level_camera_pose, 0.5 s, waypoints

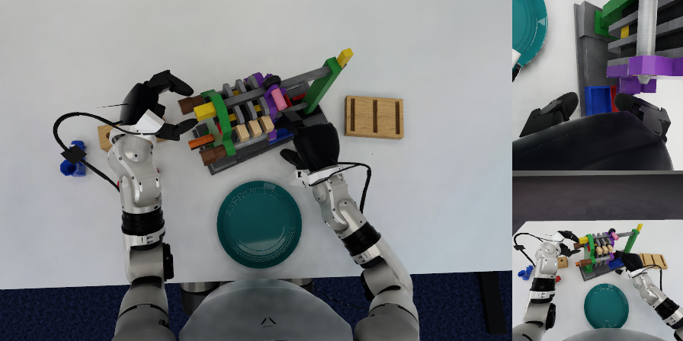R 60 637 197, -59 73 34, -28 -58 77, 46, tips -14 53 126, -16 109 124, -48 41 56. L -116 549 231, 78 57 25, -17 -20 97, 41, tips 11 51 125, 12 101 132, 47 35 55. Camera 692, 1 98 20, 100 -1 0
R515659299441573534472442577046t500500500i500500500m500500500 L471637308578557525483480597041t500500500i500500500m500500500

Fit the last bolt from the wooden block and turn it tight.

R515659299441573534472442577051t500501500 L469638308586550512474521594048
